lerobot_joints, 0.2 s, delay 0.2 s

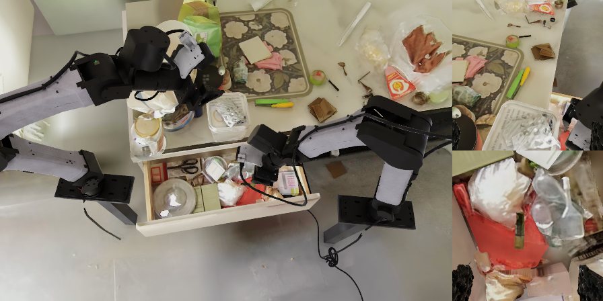R joints 70 108 48 -11 -5 -15, 111 -63 389, 4 32 -95, 100 -9 1, 73. L joints -56 67 64 -26 5 3, 198 81 722, 42 -77 -49, -88 -47 -1, 89. Camera -261 19 1340, 41 2 -91, 9 -100 2
{"right_j1.pos": 69.9, "right_j2.pos": 108.3, "right_j3.pos": 48.3, "right_j4.pos": -11.1, "right_j5.pos": -5.0, "right_j6.pos": -14.5, "right_grip.pos": 78, "left_j1.pos": -56.2, "left_j2.pos": 66.6, "left_j3.pos": 63.8, "left_j4.pos": -26.2, "left_j5.pos": 4.5, "left_j6.pos": 2.7, "left_grip.pos": 95}

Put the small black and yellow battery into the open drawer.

{"right_j1.pos": 69.3, "right_j2.pos": 97.4, "right_j3.pos": 53.5, "right_j4.pos": -31.0, "right_j5.pos": -4.6, "right_j6.pos": -15.2, "right_grip.pos": 85, "left_j1.pos": -56.2, "left_j2.pos": 66.6, "left_j3.pos": 63.8, "left_j4.pos": -26.2, "left_j5.pos": 4.5, "left_j6.pos": 2.7, "left_grip.pos": 95}
